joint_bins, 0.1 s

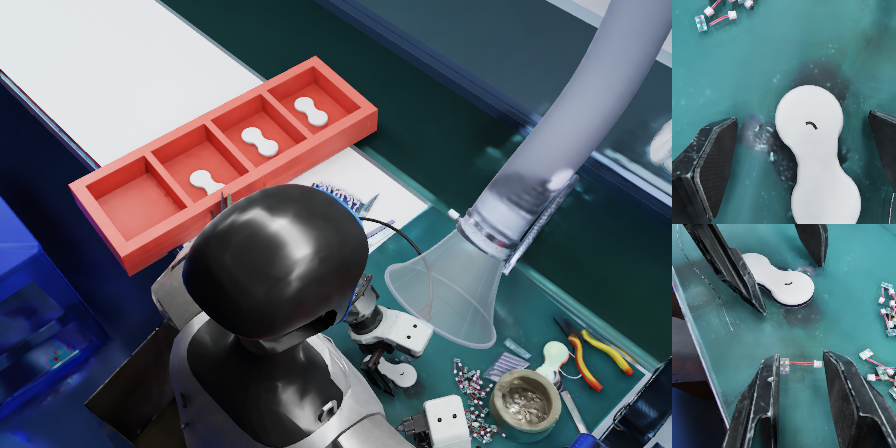R joints 14 -34 21 -17 5 9 36, 181 -71 34, 42 73 -54, 86 -50 -1, 23. L joints -34 40 -53 -18 -23 54 -25, 221 8 12, 14 -56 -82, -96 -28 2, 71. Camera -162 -245 989, 41 42 -81, 72 -70 0

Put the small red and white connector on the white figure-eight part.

128 128 128 128 128 128 128 53 133 135 131 121 127 128 128 223
